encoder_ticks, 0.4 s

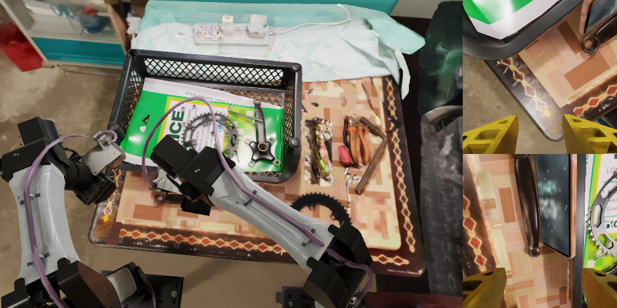R joints 57 108 97 -68 6 -29, 231 94 143, 19 10 -98, 98 -9 18, 60. L joints 32 79 66 -71 13 66, 228 325 140, 20 -15 -97, -58 -82 0, 35. Camera 27 19 868, 38 1 -92, 8 -100 2
2694,3277,3153,1273,2113,1719,60,2407,2947,2794,1241,2201,2802,35

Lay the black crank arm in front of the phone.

2694,3281,3164,1233,2123,1724,60,2407,2947,2794,1241,2201,2802,36
